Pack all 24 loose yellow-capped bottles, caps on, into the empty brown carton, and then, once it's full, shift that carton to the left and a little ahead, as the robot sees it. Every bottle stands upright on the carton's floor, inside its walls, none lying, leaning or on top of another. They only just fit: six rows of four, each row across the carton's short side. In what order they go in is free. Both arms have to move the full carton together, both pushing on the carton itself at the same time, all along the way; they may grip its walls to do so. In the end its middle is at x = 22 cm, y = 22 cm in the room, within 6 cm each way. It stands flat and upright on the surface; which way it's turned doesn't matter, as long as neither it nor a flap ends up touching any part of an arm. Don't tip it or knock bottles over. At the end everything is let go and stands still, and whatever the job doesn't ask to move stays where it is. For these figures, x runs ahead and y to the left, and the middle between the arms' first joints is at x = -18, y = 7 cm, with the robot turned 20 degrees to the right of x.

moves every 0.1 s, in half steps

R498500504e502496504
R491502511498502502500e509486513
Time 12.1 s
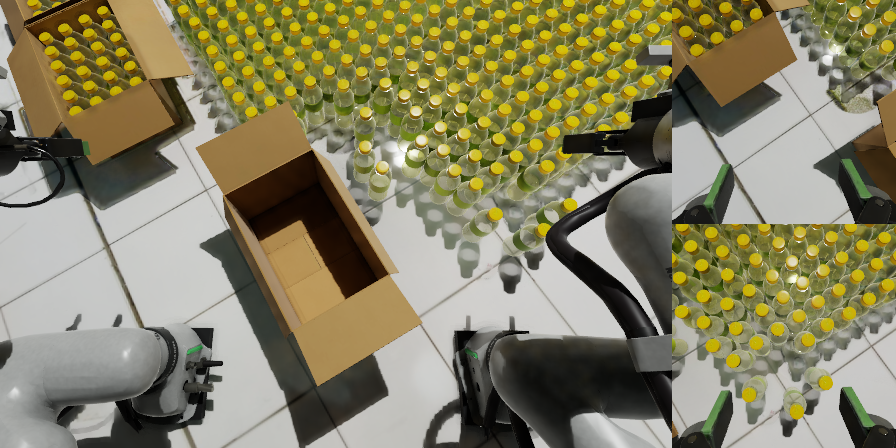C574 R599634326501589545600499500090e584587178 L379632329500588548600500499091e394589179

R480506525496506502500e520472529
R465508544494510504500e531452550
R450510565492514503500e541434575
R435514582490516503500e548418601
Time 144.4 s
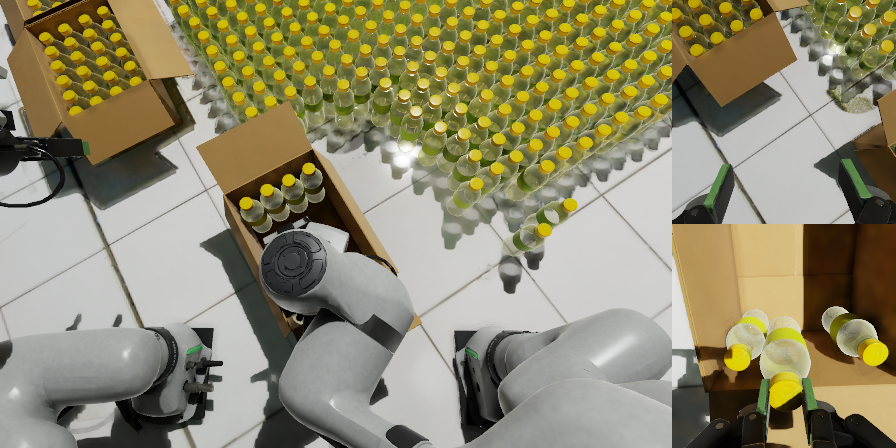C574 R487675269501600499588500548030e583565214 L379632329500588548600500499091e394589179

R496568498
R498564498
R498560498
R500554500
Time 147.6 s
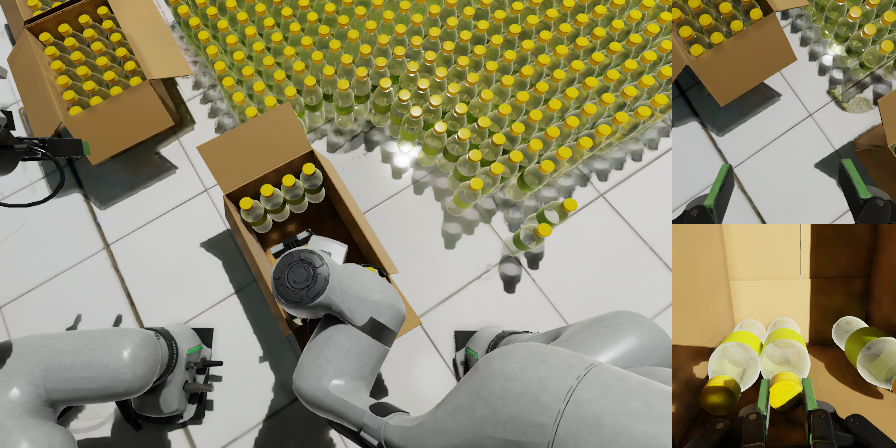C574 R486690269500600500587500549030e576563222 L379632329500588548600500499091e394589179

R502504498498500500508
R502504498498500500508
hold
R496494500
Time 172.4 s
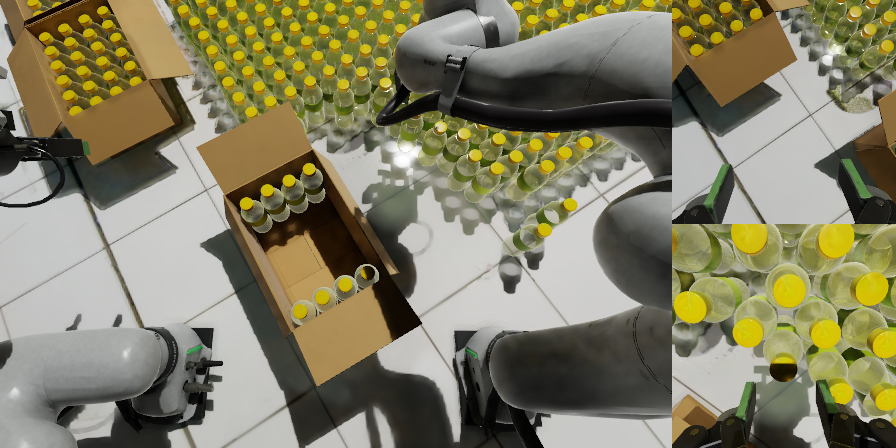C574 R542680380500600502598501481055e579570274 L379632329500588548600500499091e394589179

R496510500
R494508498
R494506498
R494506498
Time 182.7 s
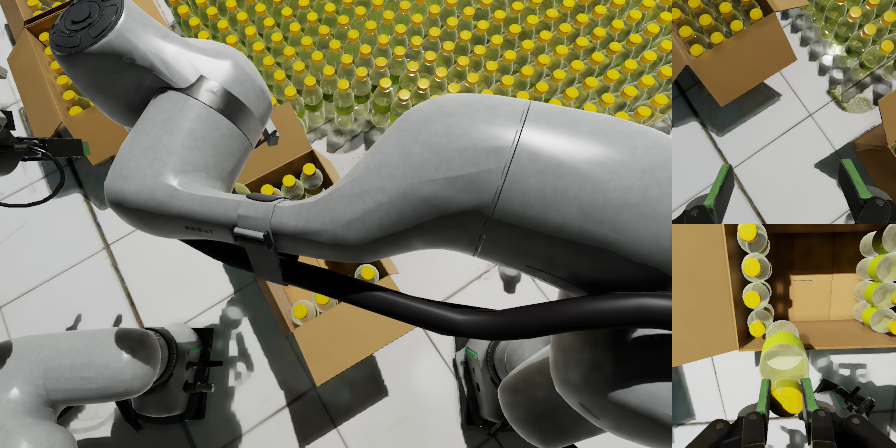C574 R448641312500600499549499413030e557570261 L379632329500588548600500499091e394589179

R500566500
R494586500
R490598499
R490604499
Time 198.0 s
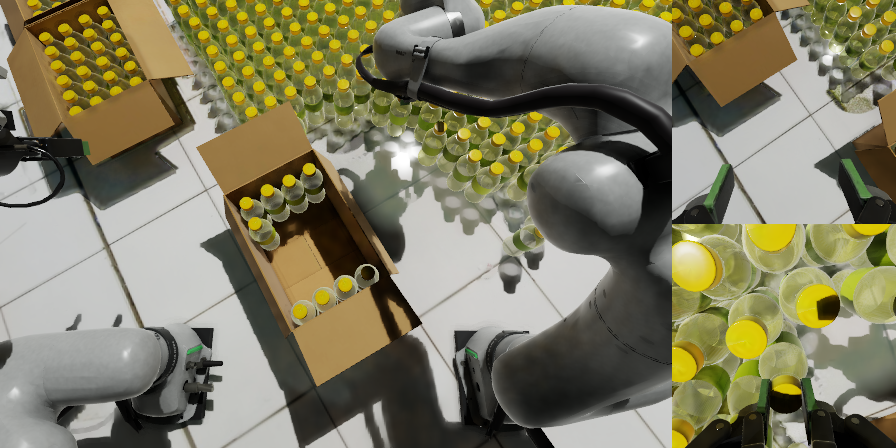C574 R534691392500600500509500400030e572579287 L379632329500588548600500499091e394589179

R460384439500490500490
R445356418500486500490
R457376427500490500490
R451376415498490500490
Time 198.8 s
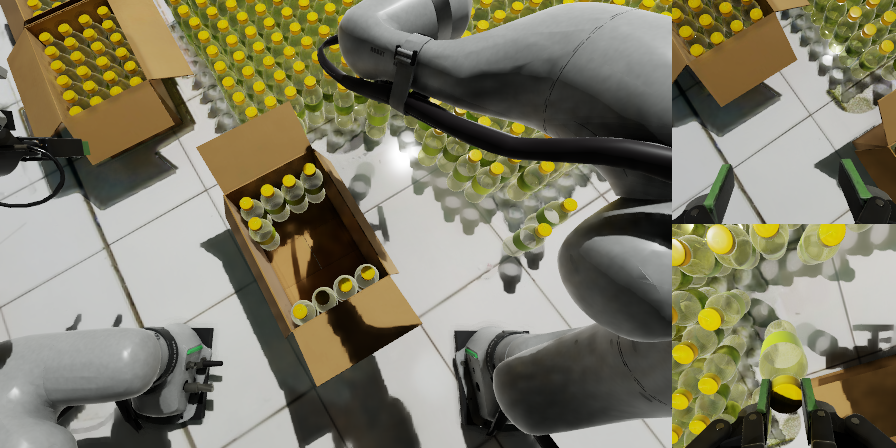C574 R516663374500600501522500402030e571570270 L379632329500588548600500499091e394589179

R453392413498494500490
R451390413498492500490
R440378404498492500490
R428366395498490500490
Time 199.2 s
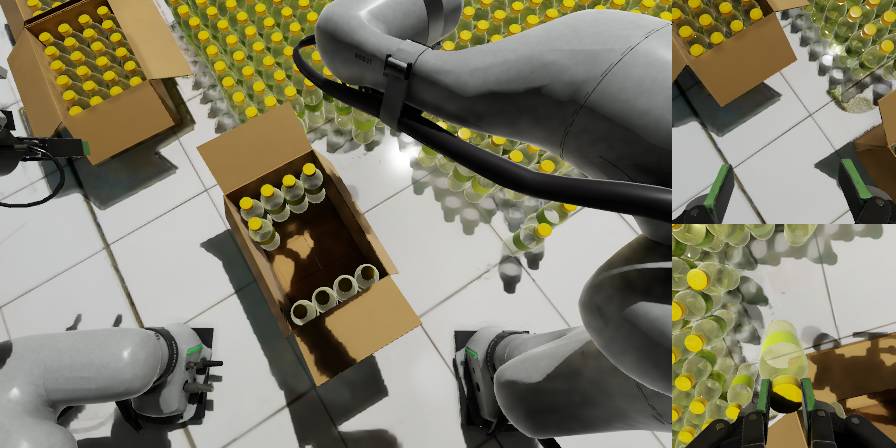C574 R508651363500600500527500404030e571567263 L379632329500588548600500499091e394589179

R449390419498494500490
R458402429498492500490
R466414440498492500490
R460424435496490500490
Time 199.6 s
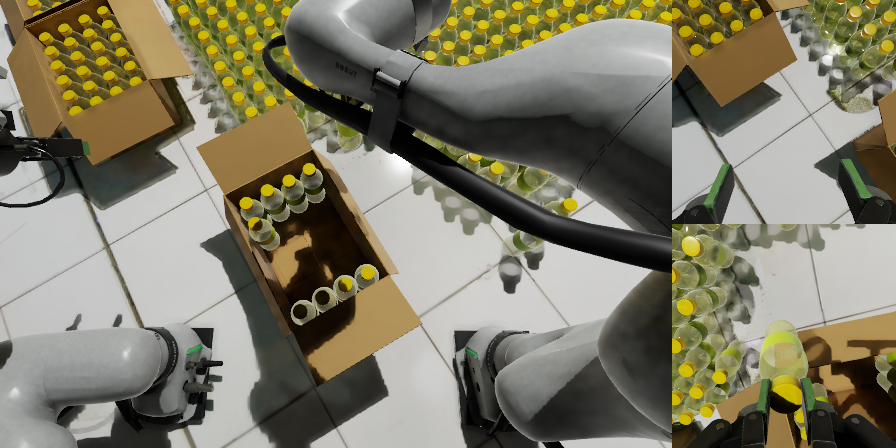C574 R500641354500600501532501405030e571565257 L379632329500588548600500499091e394589179

R451428427496490502490
R445448418498488502490
R443464414498488500490
R449480417498490500490
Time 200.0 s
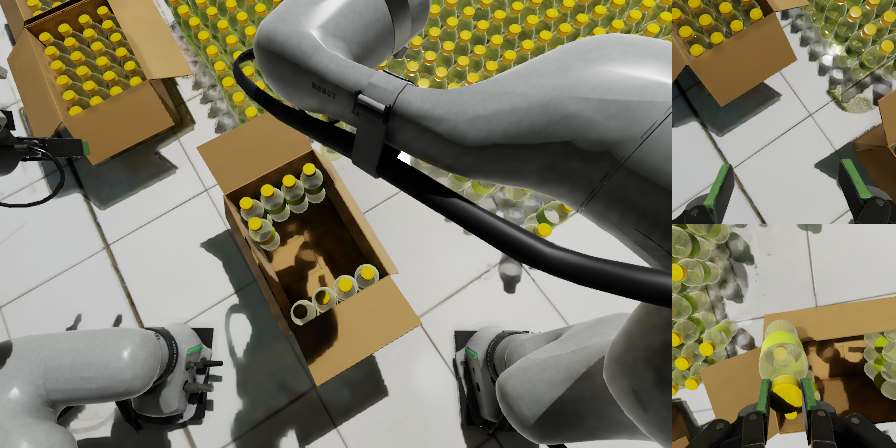C574 R491637345500600501539501408030e570565255 L379632329500588548600500499091e394589179

R459490421498492500490
R470492432498494500490
R485484453
R488482461500496502490
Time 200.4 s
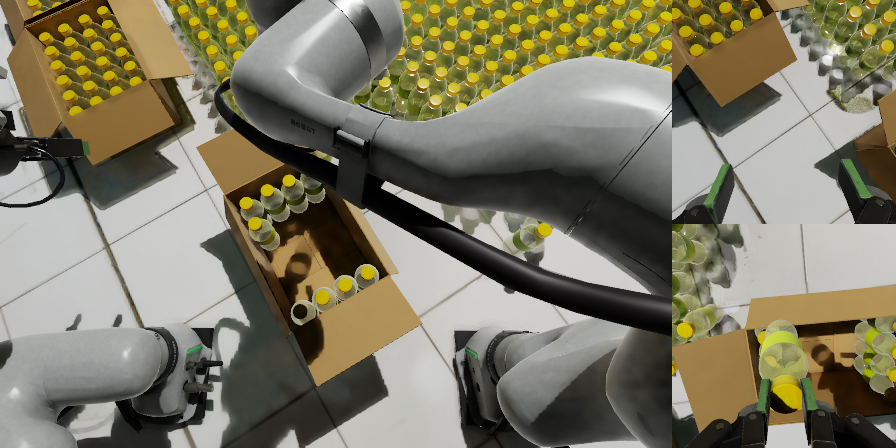C574 R485640337501600499543499410030e569564253 L379632329500588548600500499091e394589179

R488482467502496502490
R488484467502494502490
R488482469502496502490
R492484471502496502490
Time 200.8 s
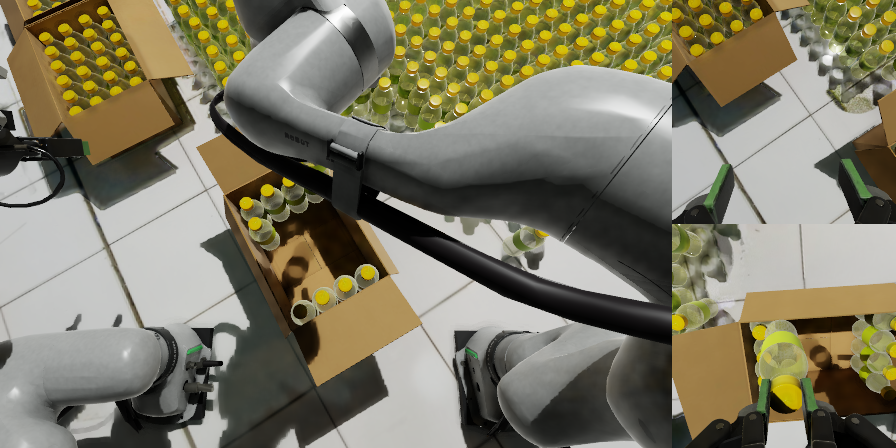C574 R483641334501600498546498411030e569564253 L379632329500588548600500499091e394589179

R494484476
R493486478504496504490
R493486478504496504490
R495484480
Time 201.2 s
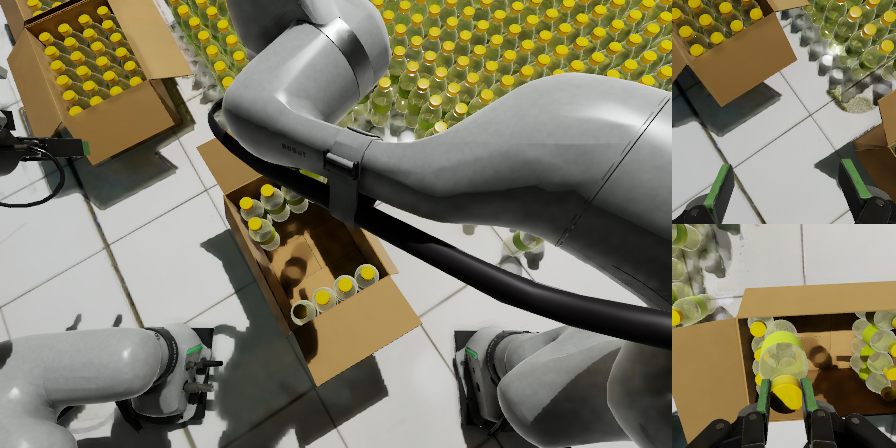C574 R482643333501600499547498412030e569564253 L379632329500588548600500499091e394589179

R499480482
R501476484
R503474486
R503472486
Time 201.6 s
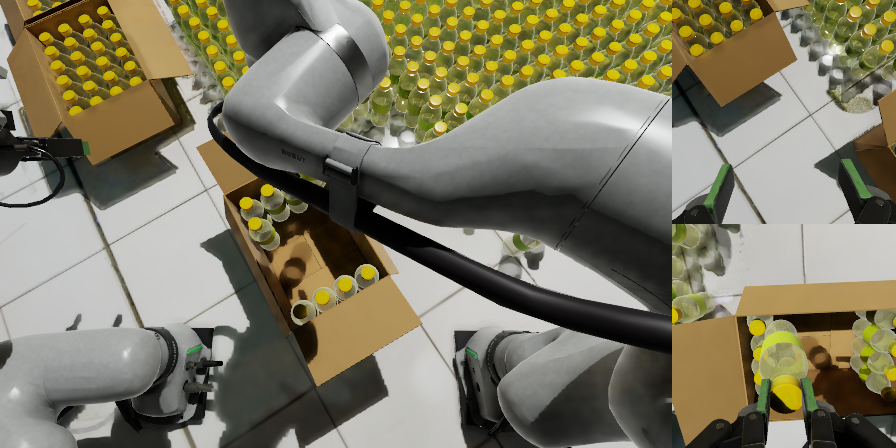C574 R481643332501600499547499412030e569564252 L379632329500588548600500499091e394589179

R503474488
R505482490
R506492494
R506500500
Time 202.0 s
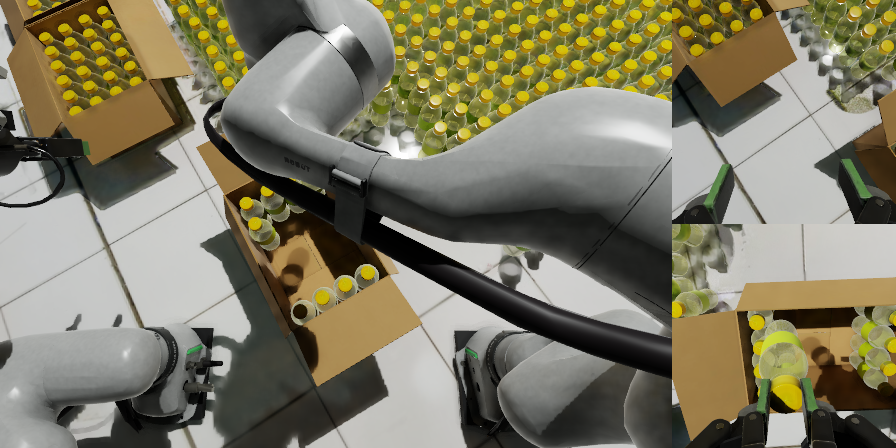C574 R481640330499600501548501412030e570564249 L379632329500588548600500499091e394589179

R504504502
R502504504
R500502504
hold
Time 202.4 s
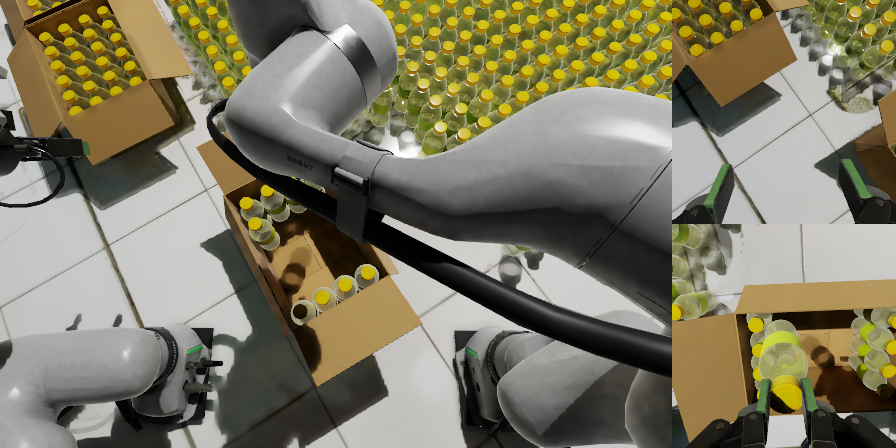C574 R482640330500600500547501412030e571563249 L379632329500588548600500499091e394589179

R496500502
R496500502
R496500502
R496500502
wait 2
R496498502
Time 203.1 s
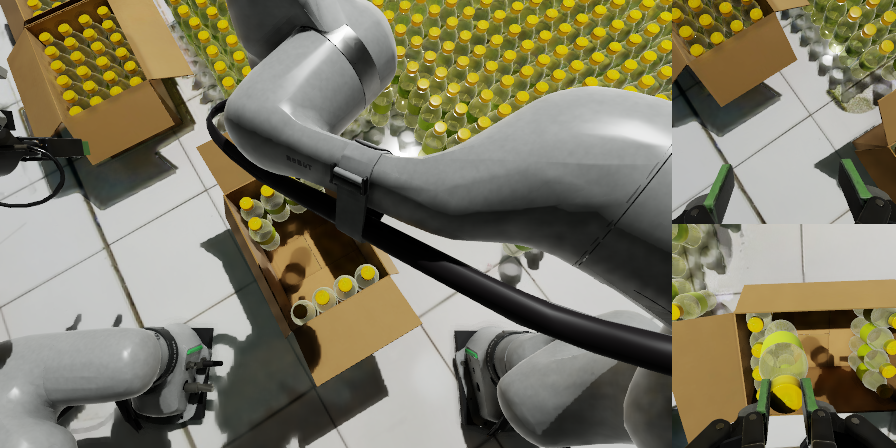C574 R482640330500600500548500412030e570564249 L379632329500588548600500499091e394589179

hold
hold
hold
hold
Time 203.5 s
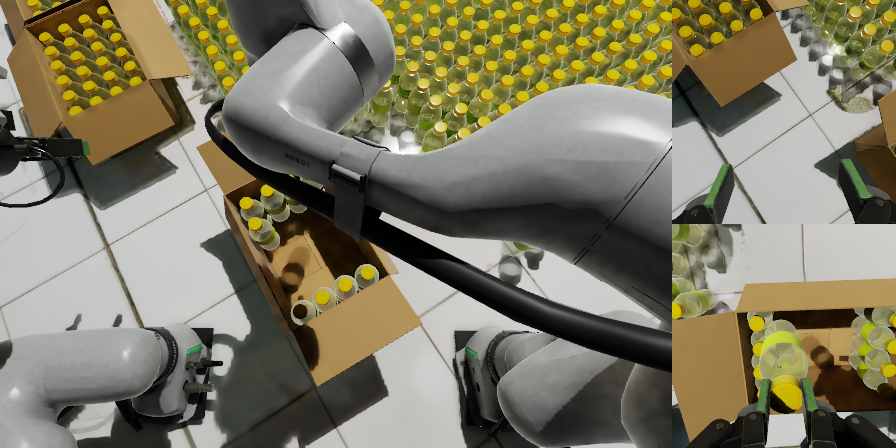C574 R481640331499600500548500412030e570564250 L379632329500588548600500499091e394589179

hold
hold
R504514496
R508526495
R508548497
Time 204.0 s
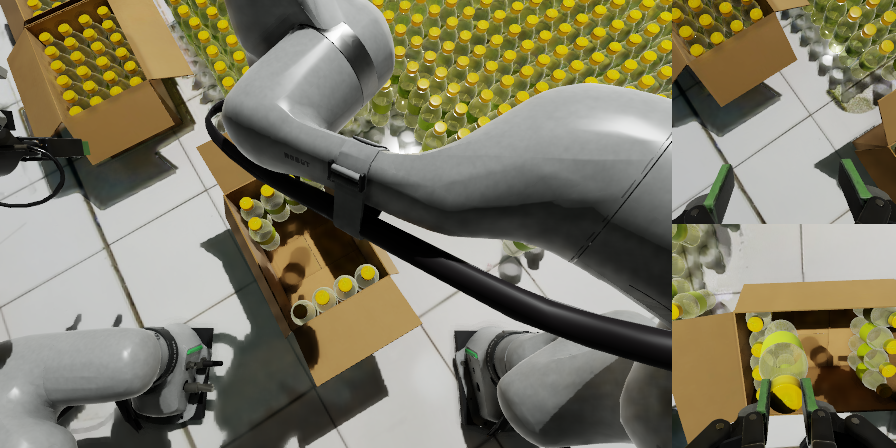C574 R482641330500600499548499412030e570564250 L379632329500588548600500499091e394589179

R508564497
R508584503
R510594505
R512602507
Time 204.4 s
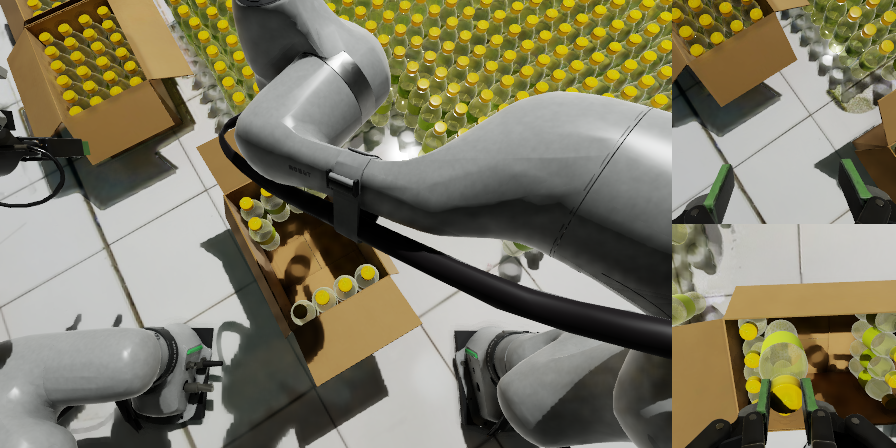C574 R482652330501600498548498412030e569564252 L379632329500588548600500499091e394589179

R514602507
R514602507
R514600507
R512600507506498500490
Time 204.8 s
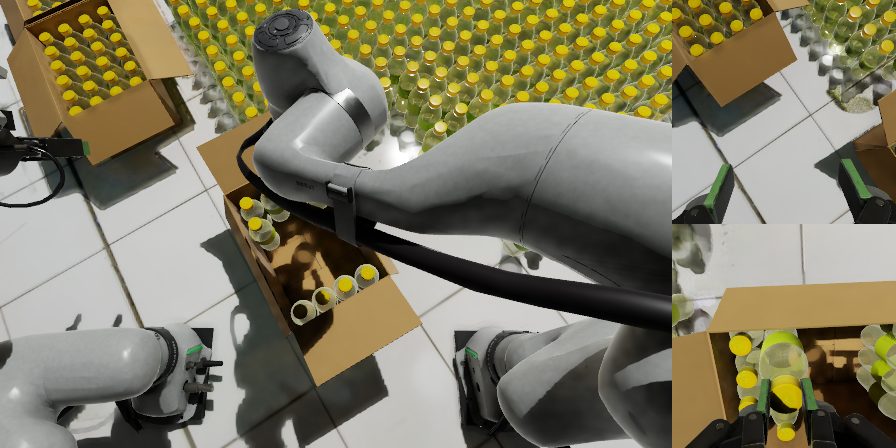C574 R483667330500600497548497412030e568565255 L379632329500588548600500499091e394589179

R511596509506498500490
R511570509508500501490
R511564509508500501490
R512556507508500501490
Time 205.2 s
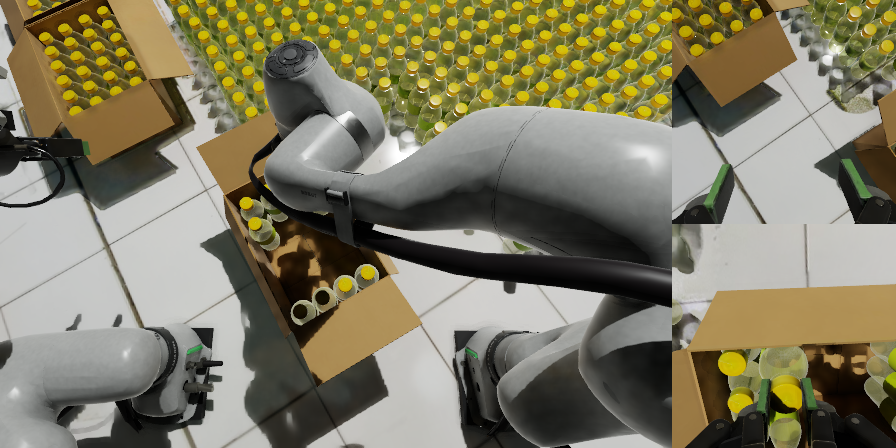C574 R483678330500600496548497412030e566567259 L379632329500588548600500499091e394589179

R510550507508500499490
R510548505508500499490
R510542505508500501490
R508538504508502501490
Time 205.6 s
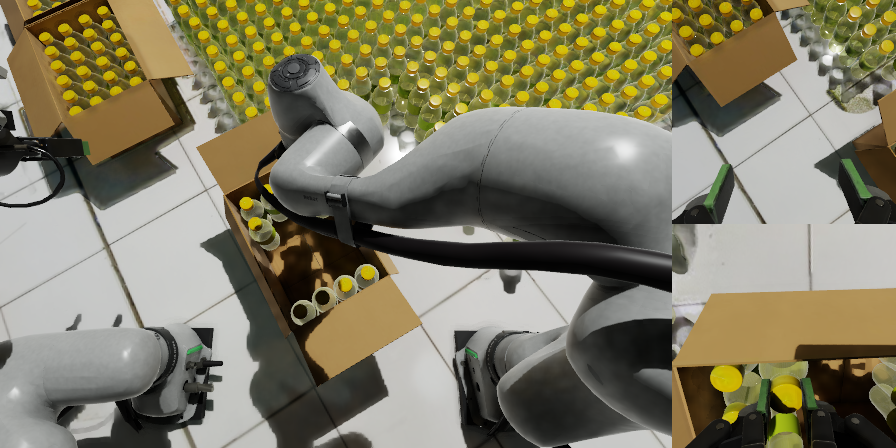C574 R483684330500600496549496413030e564568261 L379632329500588548600500499091e394589179

R510530505508502501490
R510526505508502499490
R510524505508502499490
R508524503508502499490
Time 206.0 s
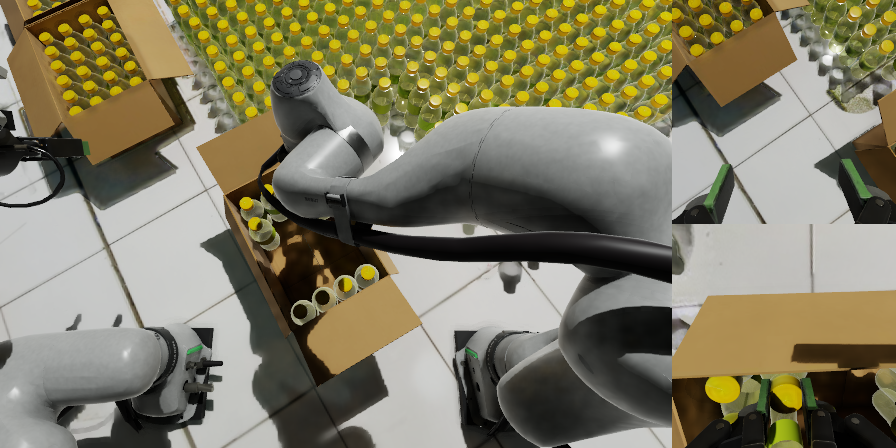C574 R483687330500600496549496413030e564568263 L379632329500588548600500499091e394589179

R508524503510502501490
R508522503510502501490
R508516501508504501490
R508512503508504499490
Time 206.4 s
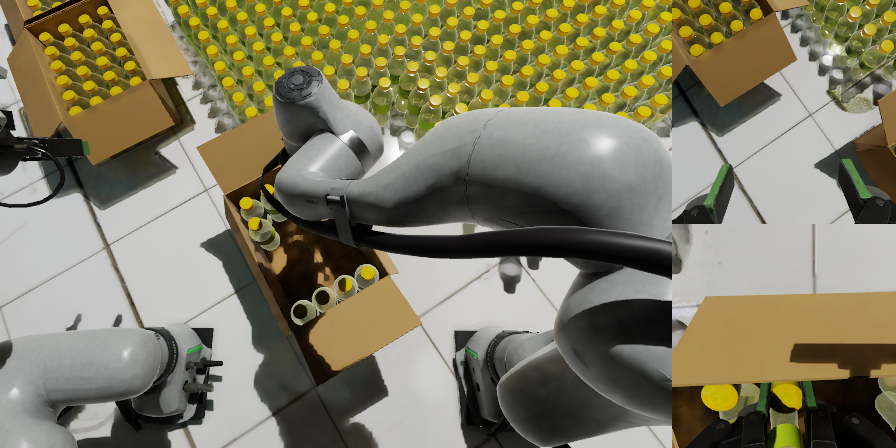C574 R483689330500600496549497413030e563569263 L379632329500588548600500499091e394589179

R508508503508504499490
R508506503508502499490
R508506503508502499490
R508506503508502501490
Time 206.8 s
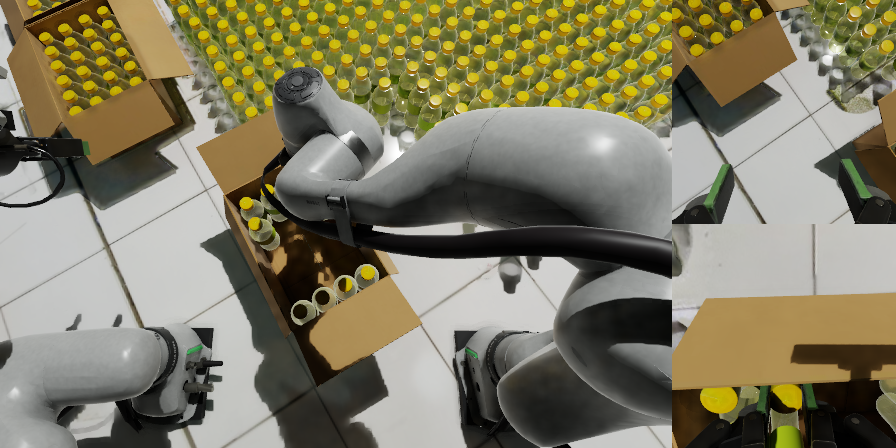C574 R483690331500600497549497413030e563569263 L379632329500588548600500499091e394589179

R506504500508502501490
R506504498506502500490
R506504498
R506502500
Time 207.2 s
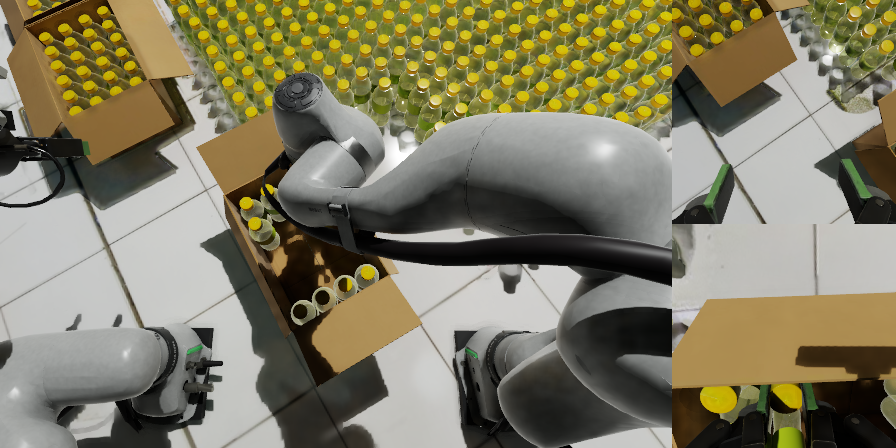C574 R483690330500600499548499412030e563568262 L379632329500588548600500499091e394589179

R506502502
R506502502
R504504502
R504504502
R502504502
R502504500
